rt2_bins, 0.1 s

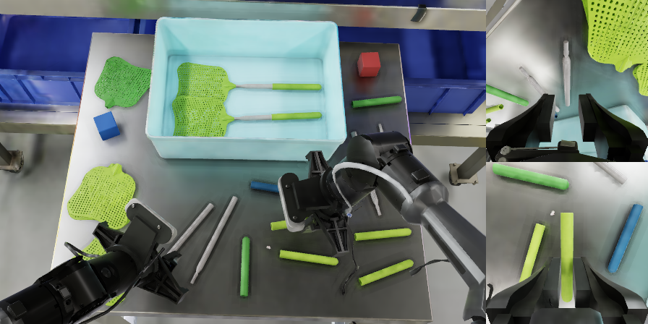R 274 -112 55, -6 26 -96, 98 20 0, 12. L 220 110 48, 44 -32 -84, 60 80 1, 26. Camera 16 9 842, 41 -2 -91, 2 -100 3

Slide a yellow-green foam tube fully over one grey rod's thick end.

0 128 128 128 128 128 128 237 128 128 124 128 129 128 175
